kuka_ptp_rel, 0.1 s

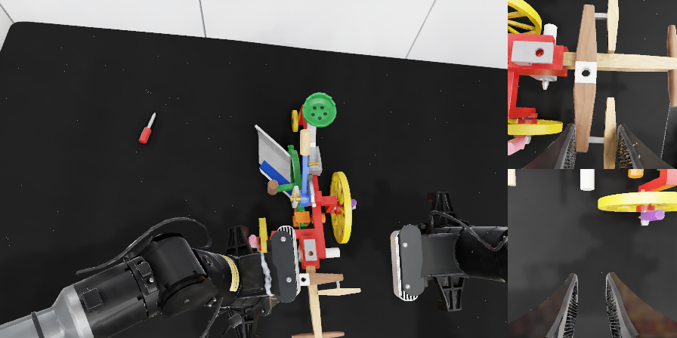R joints 9 74 -58 15 63 -96, 257 -210 151, 21 29 -93, 96 14 25, 19. L joints -57 88 -67 -11 49 30, 187 -21 140, 9 -46 -89, -98 -19 0, 28. Camera 103 -8 800, 36 3 -93, 9 -100 0

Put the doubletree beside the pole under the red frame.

R: PTP_REL {A1 -0.58, A2 -0.05, A3 -0.36, A4 0.12, A5 0.51, A6 -0.48}
R: GRIP(18.4)
L: PTP_REL {A1 0.14, A2 0.30, A3 0.18, A4 -0.40, A5 -0.56, A6 0.32}
L: GRIP(0.0)
